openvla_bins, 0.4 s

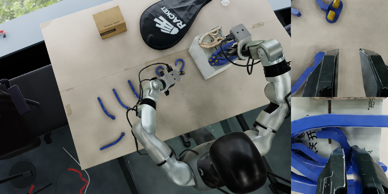R 339 -184 795, -19 -19 96, 88 -46 8, 7. L 124 -75 920, 57 -23 79, 47 88 -8, 18. Camera 942, 0 -18 -98

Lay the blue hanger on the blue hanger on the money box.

128 129 128 128 128 128 0 150 102 139 128 131 74 55
